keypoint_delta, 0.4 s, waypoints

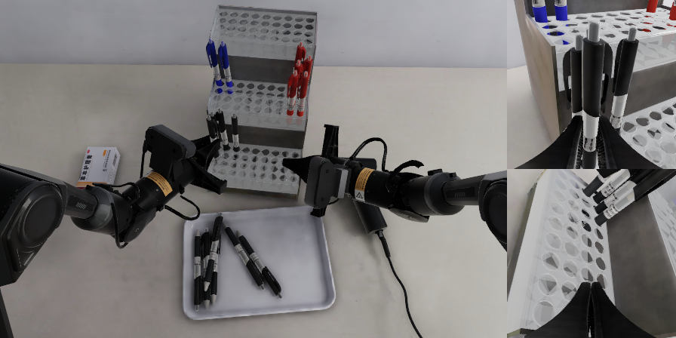R 59 643 408, -78 38 49, 14 -66 74, 0. L -89 611 431, 56 25 79, 82 -1 -57, 10. Camera 718, -1 85 52, 100 2 0

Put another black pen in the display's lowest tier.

R501507497501505498501506498 L498513499492501506508501494
